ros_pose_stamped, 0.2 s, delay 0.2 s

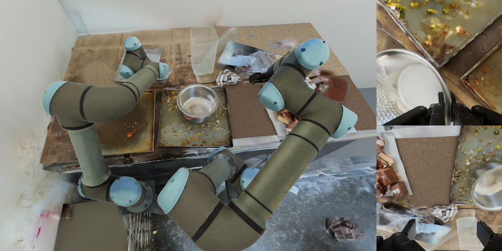R 369 -335 713, 47 -1 -88, 1 100 -1, 88. L 697 191 412, 15 -15 -98, -69 69 -21, 9. Camera -133 1 1321, 46 -1 -89, -6 -100 -2
right_pose: {position: {x: 0.3689, y: -0.3353, z: 0.7134}, orientation: {x: 0.004, y: 0.970, z: -0.005, w: 0.244}}
right_gripper: {position: 0.0876}
left_pose: {position: {x: 0.6972, y: 0.1912, z: 0.4120}, orientation: {x: -0.381, y: 0.919, z: -0.097, w: 0.040}}
left_gripper: {position: 0.0091}

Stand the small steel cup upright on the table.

left_pose: {position: {x: 0.7600, y: 0.1235, z: 0.3934}, orientation: {x: -0.381, y: 0.919, z: -0.097, w: 0.040}}
left_gripper: {position: 0.0000}
